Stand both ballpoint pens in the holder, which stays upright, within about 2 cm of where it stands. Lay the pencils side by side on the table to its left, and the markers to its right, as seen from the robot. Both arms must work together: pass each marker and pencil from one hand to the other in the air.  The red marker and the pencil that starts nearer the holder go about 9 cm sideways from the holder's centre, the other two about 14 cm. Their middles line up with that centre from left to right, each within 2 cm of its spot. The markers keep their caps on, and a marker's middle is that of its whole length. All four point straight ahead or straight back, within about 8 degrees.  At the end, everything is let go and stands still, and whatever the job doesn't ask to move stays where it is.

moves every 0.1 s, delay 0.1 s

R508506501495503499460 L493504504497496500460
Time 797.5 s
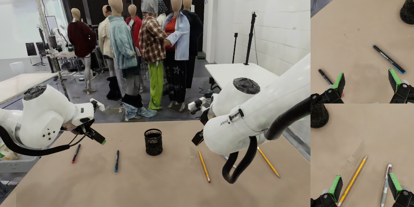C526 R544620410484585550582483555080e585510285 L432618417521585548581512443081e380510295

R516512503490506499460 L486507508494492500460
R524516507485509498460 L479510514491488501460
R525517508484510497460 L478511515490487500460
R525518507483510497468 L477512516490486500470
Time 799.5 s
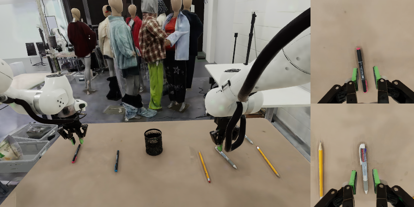C526 R569637414500600500596500529028e583513311 L396636436500600504600500510029e385516329

L495503505497497500500
L496502505498497500500
L495501504498497500500
L497500502
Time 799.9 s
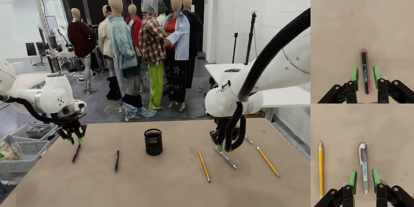C526 R569637414500600500596500529028e583513311 L394637438500600500599500514029e385517331

hold
hold
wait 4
R500510500 L501510500500501500500
R499520501 L501520499500502500500
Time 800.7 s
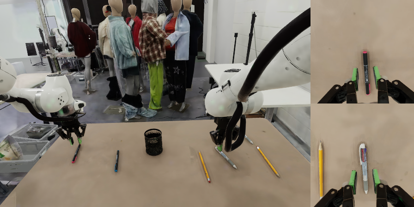C526 R569638414500600500596500529028e582513311 L394638438500600499599500514029e386518332

R499524502 L501524500
R500519503 L500519501
R500507501 L500506501
hold
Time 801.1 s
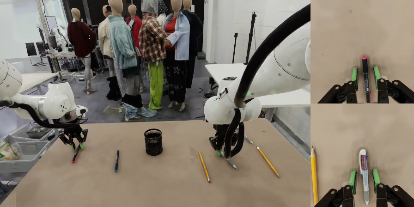C526 R568645414500600499596500529028e582515316 L394645438500600499599500513029e386520336

R501501501501500500472 L500501500501500500472
R501501501501500500472 L500501500501500500472
R501501500501500500475 L500501499500500500475
R500501500500500500483 L500500500500500500484
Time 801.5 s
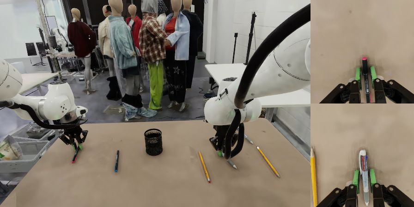C526 R569645414500600500596500529009e582515315 L394646438500600500599500513010e386519335

R498486501500500500491 L502486499500500500491
R496473501500500500491 L504472498500500500491
R488462502500500500491 L511463494500500500491
R481465501 L516465491
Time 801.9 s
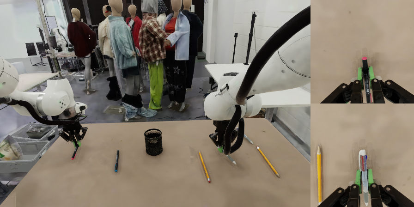C526 R567638415500600501596500529009e582514313 L396638437500600500599500513010e386518332

R486483502 L512484494
R496497501 L503497498
R503503500 L496505501
R500502501 L498503501
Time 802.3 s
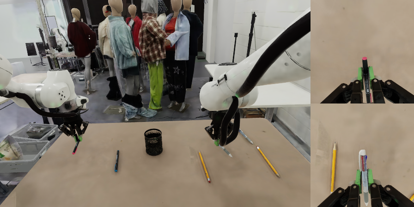C526 R564632415500600500596500528009e582513309 L400632435500600500599500513010e386516327

hold
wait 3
R487492504505501500491
R475484507510503500491
R479486503508503500491
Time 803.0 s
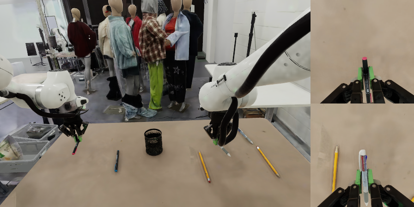C526 R558628418500600507596498527009e582512308 L399632435500600500599500513010e386516327

R483488501507503500491
R482486508509504501491
R470480508512504501491
R470479504512505500491
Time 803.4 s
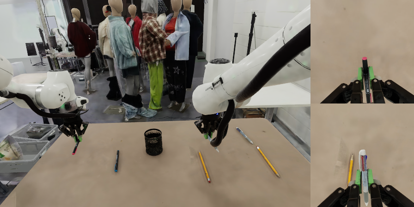C526 R548622420499598520597496522009e581511303 L399632435500600500599500513010e386516327

R474481506512505500491
R473482507512505500491
R472481507511504501491
R473480507512504500491
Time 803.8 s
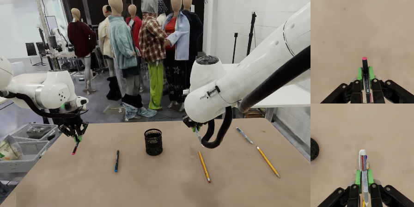C526 R536614423500593537599494515009e580511299 L399632435500600500599500513010e386516327

R473481508512505500491
R472481508512505500491
R473480508512505501491
R473480509512505501491
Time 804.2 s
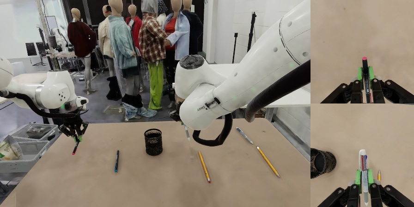C526 R524605426502585552599493507009e578511298 L399632435500600500599500513010e386516327

R473482509512505500491
R472483510512505500491
R483489508508504500491
R482492507510504500491
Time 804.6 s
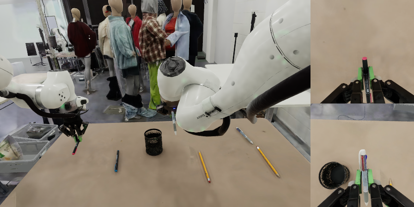C526 R513598429505576564600493501009e576511300 L399632435500600500599500513010e386516327

R478492509513505501491
R468494510517506501491
R469498511517507501491
R469499511519507501491
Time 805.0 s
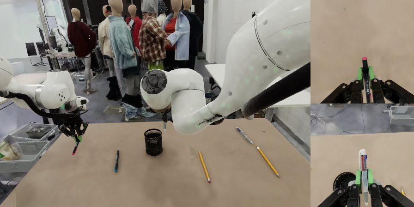C526 R504596432508564576600495493009e573513305 L399632435500600500599500513010e386516327

R468498510519507501491
R472498509516506501491
R477498509514505501491
R489507505508503500491
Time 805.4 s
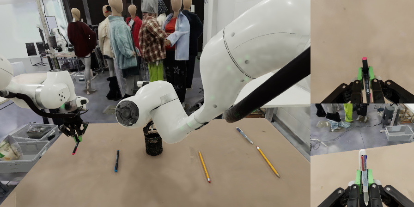C526 R492596436515545588599499484009e567516314 L399632435500600500599500513010e386516327

R497518499503501500491
R502526497
R502527498
R500531497
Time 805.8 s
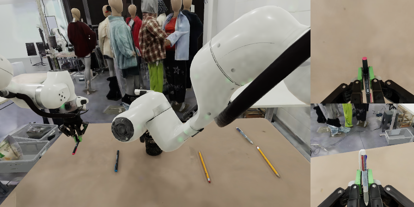C526 R490606435516541590598500483009e564520320 L399632435500600500599500513010e386516327

R499530498
R500525498
R500521498
R501515498
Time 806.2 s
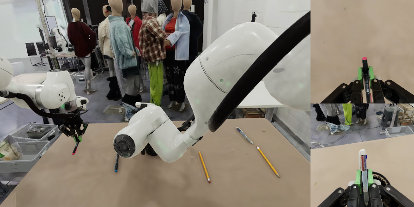C526 R489618434516541590598500482009e561523324 L399632435500600500599500513010e386516327

R500512499
R501506500
R501502501
R501498501500501500514
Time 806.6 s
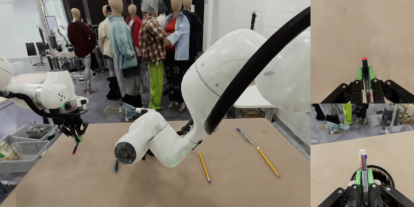C526 R489621434516541590598500482009e560524326 L399632435500600500599500513010e386516327

R501498500500501500514
R501499500500500500514 L511492495500500497491
R501500500500500500505 L523484490500501495491
L521484490500501496491
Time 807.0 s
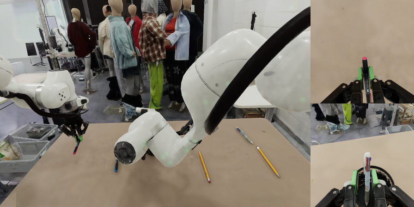C526 R489621434517541590598500482023e560524325 L402630435502600500599498513010e386515326

R499487494 L525480487500502495491
R497474489 L534477485500502492491
R497460480 L547469479500502490491
R498458475 L544467478500502491491
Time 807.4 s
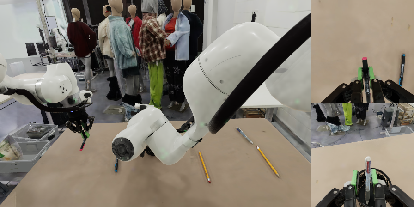C526 R488611430516541590598500482022e562520320 L418619428512599501599487509010e386513318

R500472478497499501514 L535475483500502493491
R501485483494498503514 L530480486500502494491
R503493487493497504512 L528481487500501494491
R502494493496498502500 L517488491499501496491
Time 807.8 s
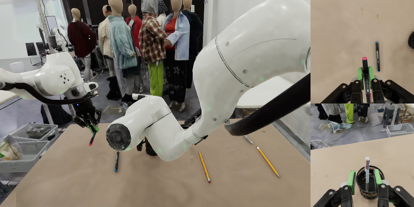C526 R488602423512546588599503485036e567515309 L431610422522598501597478507010e386511311

R503497489493497504500 L518488491500501496491
R503504487488495507500 L523487490500501495491
R504500490489495507500 L524485490500501495491
R506498488489495507500 L523490488500502494491
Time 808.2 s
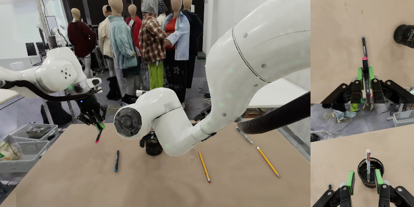C526 R489601418503557582599510490036e570513303 L440604418527596501596473506010e386511308

R502505483486494508500 L525496489500502493491
R506502482484492510500 L533501486500502491491
R508499483485492510500 L533503485501502491491
R505502480484492510500 L530505486501502491491
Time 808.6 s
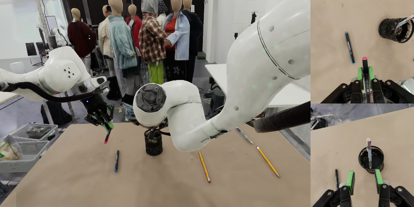C526 R490602411487571569597522496036e575511296 L452604413537593499593463503010e386510306

R504502481484492510500 L531505486501502491491
R504501482485493509500 L532504486500503491491
R503501487490495506500 L518503492500502494491
R502500486489495506500 L518504493500501494491
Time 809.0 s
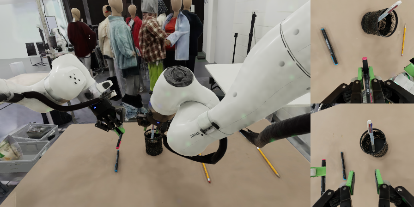C526 R491602405472580552594534499036e580510292 L463607408547588498588453500010e387510305

R503501484487494508500 L525503491501501492491
R504501480484491511500 L535506486501502491491
R504499479484491511500 L533507487501502491491
R504500481485492510500 L530505490500502491491
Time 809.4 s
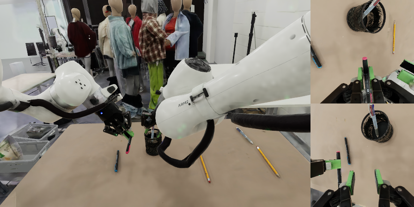C526 R493602398456584533589546500036e586510291 L474608403556583498583444498010e388510305

R502500489491495506500 L518502495500502494491
R501500492492496506500 L517501497
R500501490492496505500 L517499498500500498491
R501499490492495506500 L521500497
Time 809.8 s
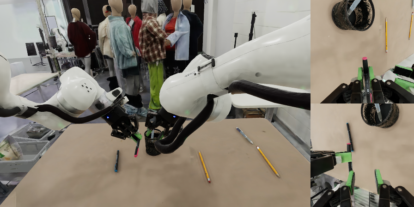C526 R493602393447583518584554499036e590510291 L482609401560580497580440497010e389511307

R502498493494496504500 L515502499
R501500493495497504500 L511499501
R500500496496498503500 L510498501
R500500496496498503500 L510500500
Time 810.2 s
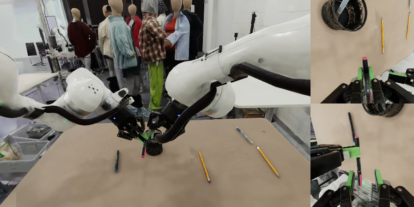C526 R494602391442581510581559498036e592510292 L486609400561579497579439497010e391511309

R500500496496498502500 L509500500
R500499496497498502500 L509499501
R501500496497498502500 L509499501
R500500497498498502500 L506500501
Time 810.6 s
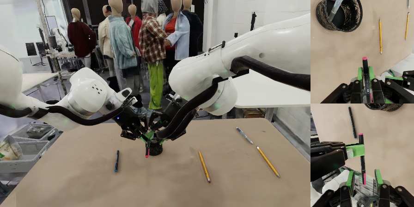C526 R495602389440580505580560497036e593510292 L489609400561579497579439497010e392511310

L503500501
hold
hold
hold
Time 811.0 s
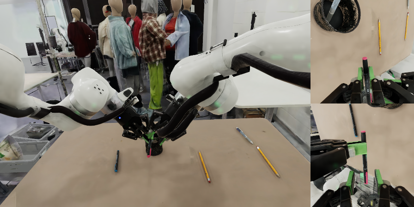C526 R495602389439579503579561497036e592510293 L490609400561579497579439497010e392512310

hold
R493510500
R486519500
R483522501
R486517502
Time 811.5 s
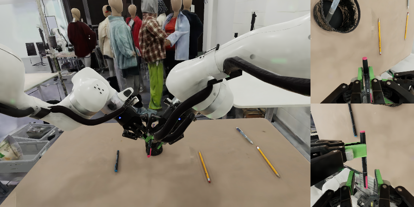C526 R491607388439579503579561497036e590510294 L490609400561579497579439497010e392512310

R494506502500501501464
R499502501500501500464
R500500500500500500466
R500500500500500500475
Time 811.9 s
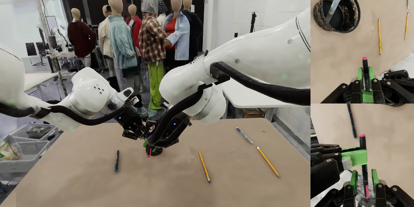C526 R489610389439579503579561496017e586510297 L490609400561579497579439497010e392512310

R500500500500500500484
R499500500500500500491
R499500500500500500491 L500500500501500500522
R499500500500500500491 L500500500501500500522
